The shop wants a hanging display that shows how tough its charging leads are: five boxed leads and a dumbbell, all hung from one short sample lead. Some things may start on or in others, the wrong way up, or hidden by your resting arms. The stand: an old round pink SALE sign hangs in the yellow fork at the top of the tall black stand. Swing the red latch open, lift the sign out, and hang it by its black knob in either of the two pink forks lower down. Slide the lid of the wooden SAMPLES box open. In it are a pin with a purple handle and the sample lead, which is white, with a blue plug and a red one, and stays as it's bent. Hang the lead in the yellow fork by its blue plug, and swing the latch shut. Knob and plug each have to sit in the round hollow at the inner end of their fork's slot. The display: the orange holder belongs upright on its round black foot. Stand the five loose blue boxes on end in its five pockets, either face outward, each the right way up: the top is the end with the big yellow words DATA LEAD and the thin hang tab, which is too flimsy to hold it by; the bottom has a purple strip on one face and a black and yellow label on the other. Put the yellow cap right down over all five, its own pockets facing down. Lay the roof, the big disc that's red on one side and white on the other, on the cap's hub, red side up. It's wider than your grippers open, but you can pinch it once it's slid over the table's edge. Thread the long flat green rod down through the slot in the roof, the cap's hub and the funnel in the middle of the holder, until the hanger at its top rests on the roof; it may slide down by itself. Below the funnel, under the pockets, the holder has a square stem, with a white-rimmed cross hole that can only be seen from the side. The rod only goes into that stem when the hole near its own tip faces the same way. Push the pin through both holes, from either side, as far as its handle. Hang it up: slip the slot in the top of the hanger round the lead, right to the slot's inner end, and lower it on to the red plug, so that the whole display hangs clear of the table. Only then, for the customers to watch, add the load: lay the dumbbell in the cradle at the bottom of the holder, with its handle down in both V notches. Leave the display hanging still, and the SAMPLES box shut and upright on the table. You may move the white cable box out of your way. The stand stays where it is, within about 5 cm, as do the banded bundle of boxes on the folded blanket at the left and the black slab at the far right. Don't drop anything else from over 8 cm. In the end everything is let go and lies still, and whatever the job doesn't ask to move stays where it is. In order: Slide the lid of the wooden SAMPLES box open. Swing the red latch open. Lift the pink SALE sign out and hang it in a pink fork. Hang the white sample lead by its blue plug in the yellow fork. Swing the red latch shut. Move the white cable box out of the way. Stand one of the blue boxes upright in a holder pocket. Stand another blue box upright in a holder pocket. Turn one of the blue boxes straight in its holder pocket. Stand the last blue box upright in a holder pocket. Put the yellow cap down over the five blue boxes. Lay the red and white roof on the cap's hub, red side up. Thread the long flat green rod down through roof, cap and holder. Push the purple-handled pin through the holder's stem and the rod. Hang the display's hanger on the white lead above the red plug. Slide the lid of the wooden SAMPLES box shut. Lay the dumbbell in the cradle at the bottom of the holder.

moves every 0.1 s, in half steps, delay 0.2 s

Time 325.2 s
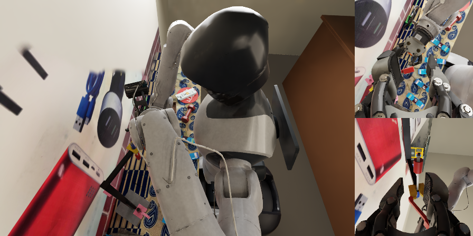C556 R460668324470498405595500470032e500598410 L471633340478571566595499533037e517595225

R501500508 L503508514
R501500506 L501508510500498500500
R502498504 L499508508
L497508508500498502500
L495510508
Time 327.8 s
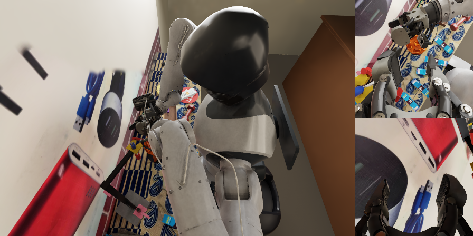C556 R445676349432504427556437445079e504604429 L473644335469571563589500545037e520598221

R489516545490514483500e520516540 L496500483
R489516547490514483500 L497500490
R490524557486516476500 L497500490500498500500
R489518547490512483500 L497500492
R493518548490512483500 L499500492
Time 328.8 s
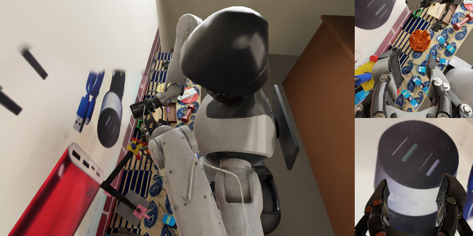C556 R441687374420518443515414452079e514607443 L473643330467571562588500547036e523603217

R499520552491514485500 L504466476502504502500
R502526561490518481500 L505464454500510500500
R501524554492516483500 L498464458502508502500
R505520547493514485500e535512528 L495474451502512500500
R509524549492516483500e539514530 L496482437502518500500
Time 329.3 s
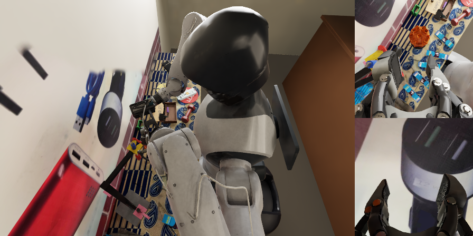C556 R442693387416527452493409459079e521609449 L475636323470572563590500543036e526609213

R510526555490518483500 L491480427504516500500
R507516535495510489500 L495488455502510500500
R510520539495512487500 L495488467502506500500
R517530554492516483500 L498490462500510500500
R519532554492516483500 L496490463502508498500
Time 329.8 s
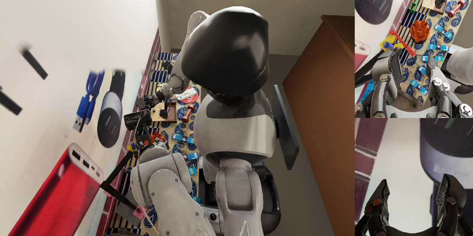C556 R444698398416536460477409466079e528610453 L475633310478571566595501531036e528619208

R521530552491518485500 L496494481
R524532557492520483500e533506515 L499498494
R527532553492518483500e531506513
R529530549491518485500
R533534552492518483500
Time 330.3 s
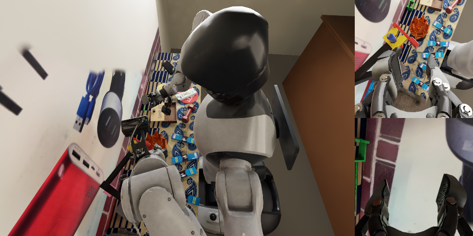C556 R450707411416546470459411479079e533610456 L474631306481571568596500527036e529622207

R535536550490518483500
R537534552492518483500
R539536554492520483500
R539534552491518485500
R541532550491518485500
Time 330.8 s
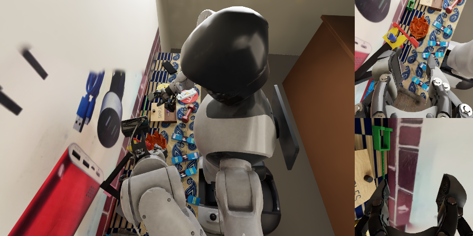C556 R459716423420556479444417494079e538610457 L474631306481571568596500527036e529622207

R543534553492520483500
R543532549494520483500
R543530551494520483500
R547530551492520483500
R541528548493518485500
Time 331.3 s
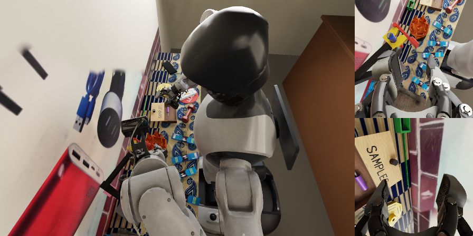C556 R470724435426566486433426511079e541609457 L474631306481571568596500527036e529622207

R543528549494518483500
R545528551492520481500
R539522548494518483500
R539520548493518485500
R543522553492520483500 Le506492501
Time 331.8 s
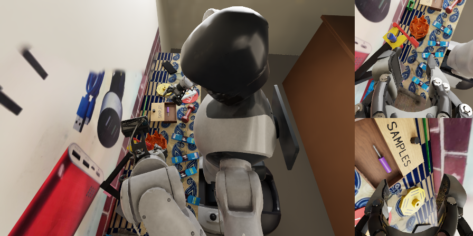C556 R481731446435575493426439528079e544608457 L474631306481571568596500527036e529622207

R538518546493518485500 Le506490501
R535516548493518485500
R543518553490522481500
R533514548493518485500
R533512548495516485500
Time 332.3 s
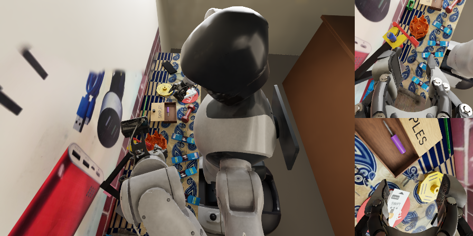C556 R492737457446584496424454546079e545607457 L474631306481571568596500527036e530621207

R541518550492520483500
R535514548493518485500
R535516548493520485500
R543520551490524481500
R532516539493518487500
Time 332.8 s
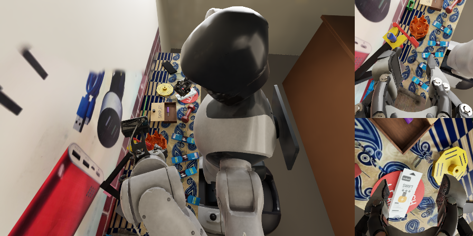C556 R501741467457590497428467561079e546608457 L474631306481571568596500527036e530621207

R528516539493518485500
R536520540488522481500
R523512534493516487500
R517512528495514487500
R522514524491516485500
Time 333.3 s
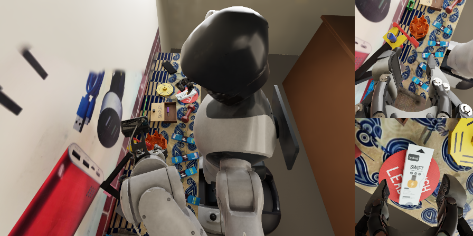C556 R510745477470595496436483575079e546610458 L474631306481571568596500527036e530621207

R519514528493516487500
R510508519497510494500
R507506515497508494500
R509506513495508491500
R507508515497508494500
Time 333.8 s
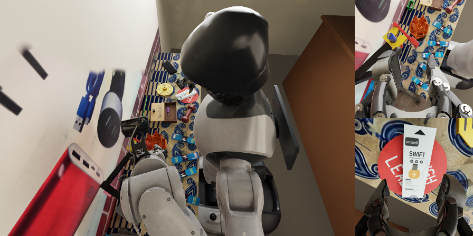C556 R514748481479598494443493582079e545613460 L474631306481571568596500527036e530621207

R505506513498508496500
R507506511496506496500
R503504508496504496500 Le506490501
R503504510498504496500 Le508490501
R503504510498506496500
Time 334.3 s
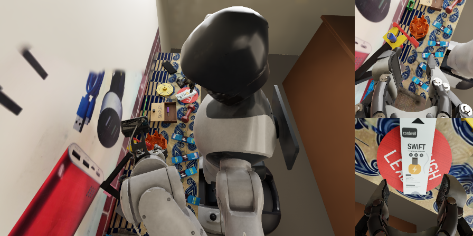C556 R517749484484598492448499585079e545615461 L474631306481571568596500527036e530621207

R503502508498504496500
hold
hold
hold
hold
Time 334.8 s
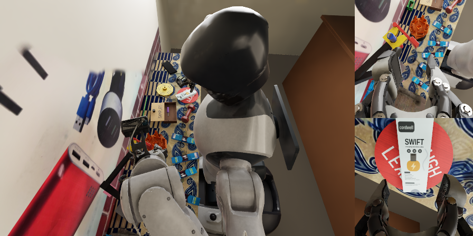C556 R518750485487599491450501587079e545616461 L474631306481571568596500527036e531620207

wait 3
R500506500
R498512498
R496526496
R492536495500502502500
R496528496
R496524496
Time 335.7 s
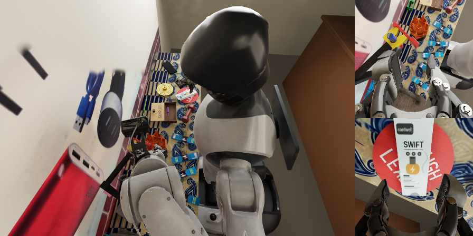C556 R516754485486599491451501587079e545619462 L474631306481571568596500527036e531620207

R496524500
R494526497
R496520498
R496516498
R498514498
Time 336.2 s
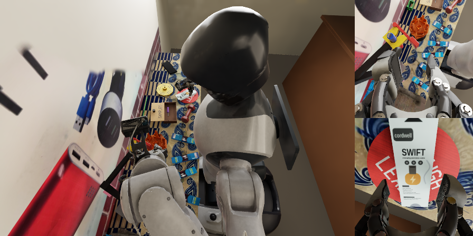C556 R516760484486599491451501587079e547625464 L474631306481571568596500527036e531620207

R498516498
R498514500
R498510500
R498508500
R498506500
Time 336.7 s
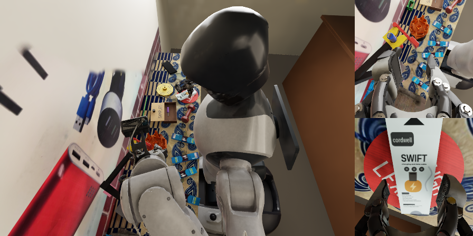C556 R515763484486599491451501587079e548628465 L474631306481571568596500527036e531620207

hold
hold
hold
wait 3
L498504500500502504524
L496508500501504508524
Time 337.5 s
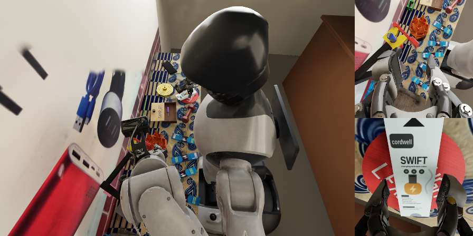C556 R515764484486599491451501587079e548629466 L474631306481571568596500527036e531621207

L494518497505506515516
L490526495508510521500
L488532495511512527500
L486536495511512531500
L486538495511514531500
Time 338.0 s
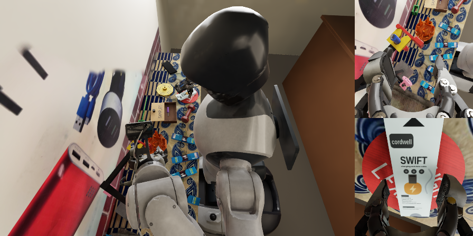C556 R515764484486599491451501587079e548629466 L471635305474564572597515521059e532632205

L486538495513514531500
L486540495513514529500
L488542495511516529500
L491546493509518529500
L493550491509518529500
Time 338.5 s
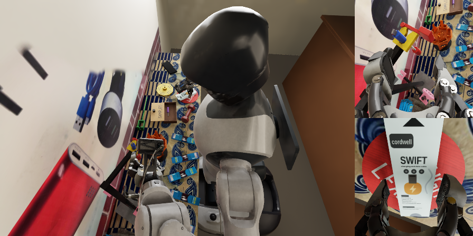C556 R515764484486599491451501587079e548629466 L468645303468548581590543511059e536656205

L493556491507520527500
L493558491507522527500
L500578482499526530500e575430475
L506596479497532534500e557468492
L521608476491536533500e544492500
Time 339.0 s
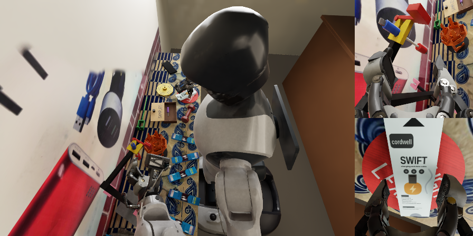C556 R515764484486599491451501587079e548629466 L464654301469535588578562503059e545667208

L529618473487538533500e538494502
L528596477488528523500e528486499
L535592475484526518500e526476497
L532580477482522514500
L522554484487514511500
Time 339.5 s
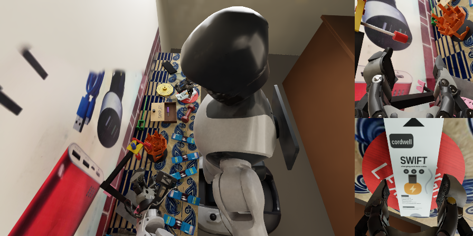C556 R515764484486599491451501587079e548629466 L469673297481536591560578482059e552662207

L522552484487512507500
L528560483483516508500e507474495
L526554485485514507500e505474494
L529556489483516504500
L531562489480518502500
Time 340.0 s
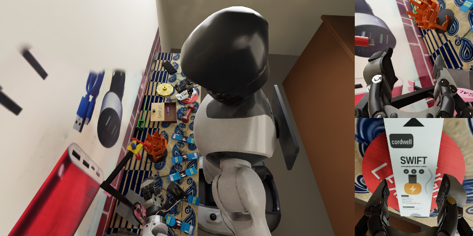C556 R515764484486599491451501587079e548629466 L475687293490546588549579464059e554658206

L531560491482516500500
L531560495482516500500
L532566497480518498500
L532562501482518496500
L532562501482518496500
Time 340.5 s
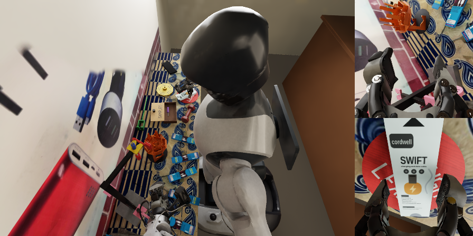C556 R515764484486599491451501587079e548629466 L483702291502561580541572444059e551652205

L532566501480520498500
L530558503482516498500
L534556503480518498500
L540560504478522498500
L532548503482518498500
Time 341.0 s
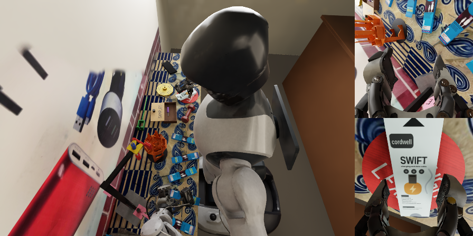C556 R515764484486599491451501587079e548629466 L490717291514573567532561428059e540645204

L534550501482518498500
L540558500478522500500
L536544502482518498500
L536542502482518500500
L538554498478522504500
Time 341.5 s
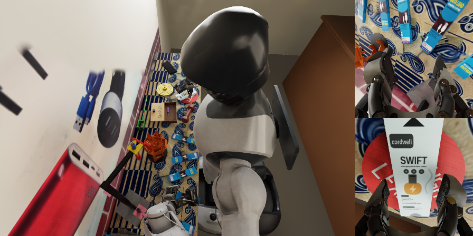C556 R515764484486599491451501587079e548629466 L498730292524583551519547414059e523636206

L534540499484518500500
L534540501484518500500
L534554499479522506500
L530536503485518505500
L530534503485518505500
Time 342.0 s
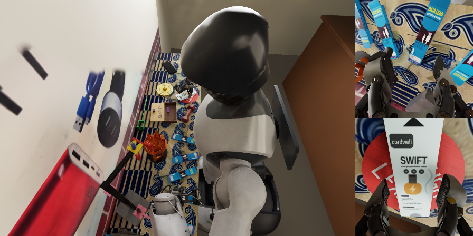C556 R515764484486599491451501587079e548629466 L505742291527591531503531405059e507633213

L524540502483518508500
L528534505487518505500
L526524503488516503500e440500558
L522522500485516505500e435494568
L522518498485518507500
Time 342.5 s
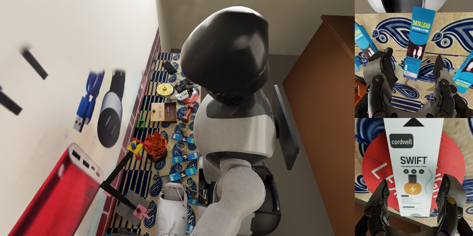C556 R515764484486599491451501587079e548629466 L511750291526595515489519402059e492635224

L518514500490512503500
L518508504492510501500e465498549
L512506501492508503500e462490556
L510506499491510505500
L512506499492510503500
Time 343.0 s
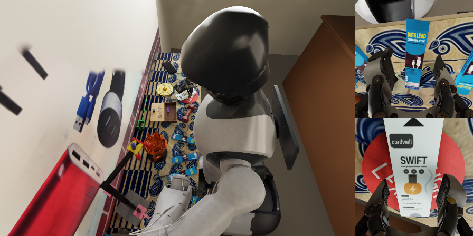C556 R515764484486599491451501587079e548629466 L515754290524597502478507403059e481635237

L512504503494508501500e477494548
L510502505496506502500e474486556
L506502499494508503500
L506502499496504502500
L504500502e495498514
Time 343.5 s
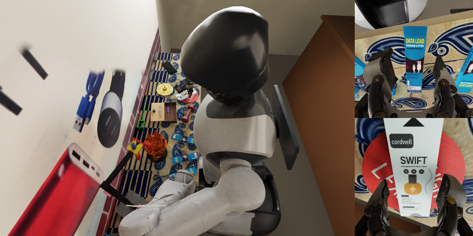C556 R515764484486599491451501587079e548629466 L517755290521598494472500404059e476634247

Le497494510
hold
hold
hold
R500500500500500500460 L496504504
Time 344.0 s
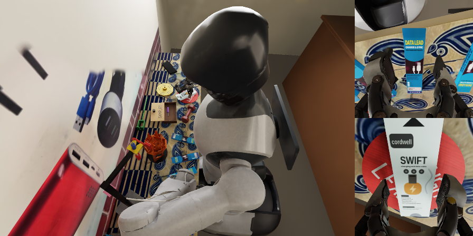C556 R515764484486599491451501587079e548629466 L518755290521598494471500404059e475634250

R500500500500500500460 L489508505502500502500
R500500500500500500460 L475518508501500506500e488492537
R500500500500500500460 L467526511503500508500e485492549
R500500500500500500460 L457534508501502508500
R500500500500500500460 L459536508499500506500
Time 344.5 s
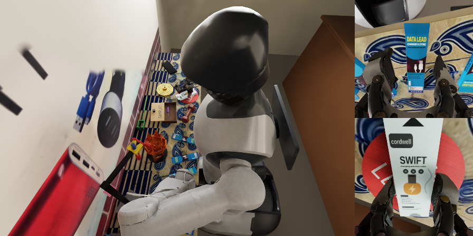C556 R515764484486599491451501587060e548629466 L514758292518598496472501404059e474634254

L469534509
L479528510502500502500e493510533
L489518507e492500535
L492512497
R500494500 L494506497
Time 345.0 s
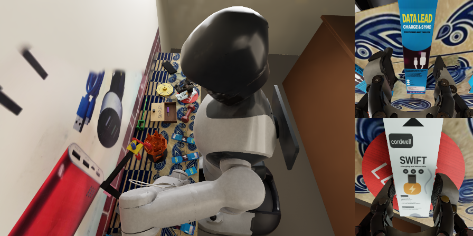C556 R515764484486599491451501587060e548629466 L507765294515599496472501404059e472635261

R500488500 L498504500
R499478510500502500490 Le498492524
R498472518500504500490 Le497490530
R496476542500508500490 L496500498
R494482564502512500490 L496500498
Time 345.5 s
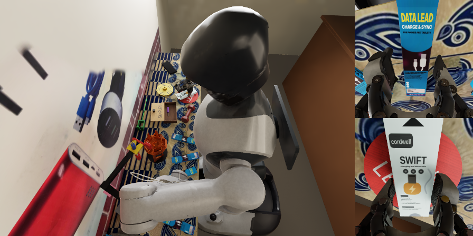C556 R515760485485599491452501588060e547628465 L507766294515599496472501404059e471635265

R490492575502514500490
R491500573500516500490 Le498492520
R492502558502512500490 Le500490524
R492502558502512502490
R490502563500514502490
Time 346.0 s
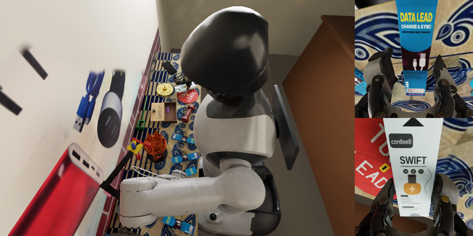C556 R514758501485599494462500592060e549632466 L507766294515599496472501404059e471633268

R492502558500512502490
R491504547500512502490 Le500494518
R494506544500510500490 Le500492522
R492506541500510502490
R491506525500508504490
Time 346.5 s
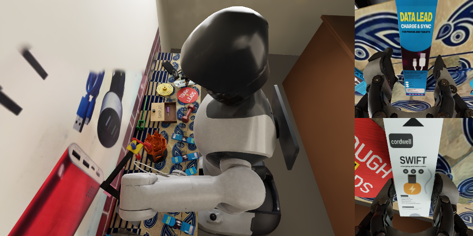C556 R513759514486599495471501596060e553642467 L507766294515599496472501404059e471632271

R490510517500506504490
R494512516
R490512515498504504490 Le500494520
R489508507498504504490 Le500492522
R488508501499504506490
